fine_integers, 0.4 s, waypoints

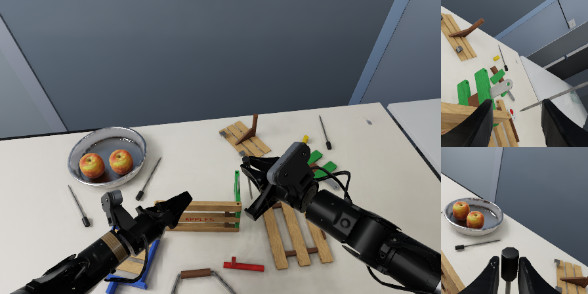R 322 -80 306, 75 62 -25, 66 -74 15, 14. L 306 61 226, 68 -72 -14, -34 -47 81, 42. Camera 0 7 746, 65 -7 -76, -10 -99 0
32233,-8019,30621,-20561,-9197,-16869,1366,30591,6050,22625,18131,1364,9951,4209

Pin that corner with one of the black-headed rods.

32600,-7024,31455,-19549,-7632,-16421,0,30612,6053,22636,18146,1371,9953,4210
